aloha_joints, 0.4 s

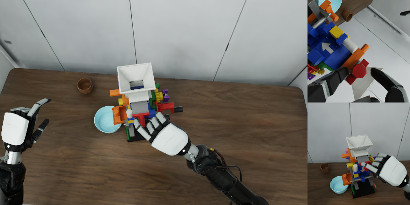R joints -31 -33 38 -23 -75 -2 -22, 382 5 289, 73 63 -28, -24 62 75, 36, tips -5 128 181, -7 182 178, -16 123 108, -30 128 112, -51 130 118. L joints 2 33 20 -27 37 -8 -6, 405 321 247, 67 -45 -59, 54 -24 80, 73, tips 53 115 170, 49 207 163, 39 129 100, 54 131 101, 76 130 103. Camera 102 -56 1005, 44 4 -90, 8 -100 0
[0.034, 0.570, 0.351, -0.474, 0.650, -0.145, -0.107, 0.74, 0.053, 0.115, 0.170, 0.049, 0.207, 0.163, 0.039, 0.129, 0.100, 0.054, 0.131, 0.101, 0.076, 0.130, 0.103, -0.545, -0.576, 0.655, -0.403, -1.317, -0.030, -0.386, 0.37, -0.005, 0.128, 0.181, -0.007, 0.182, 0.178, -0.016, 0.123, 0.108, -0.030, 0.128, 0.112, -0.051, 0.130, 0.118]

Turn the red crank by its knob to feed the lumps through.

[0.034, 0.570, 0.351, -0.474, 0.650, -0.145, -0.107, 0.80, 0.053, 0.115, 0.170, 0.049, 0.207, 0.163, 0.039, 0.129, 0.100, 0.054, 0.131, 0.101, 0.076, 0.130, 0.103, -0.533, -0.592, 0.648, -0.424, -1.308, -0.028, -0.382, 0.45, -0.005, 0.128, 0.181, -0.007, 0.182, 0.178, -0.016, 0.123, 0.108, -0.030, 0.128, 0.112, -0.051, 0.130, 0.118]
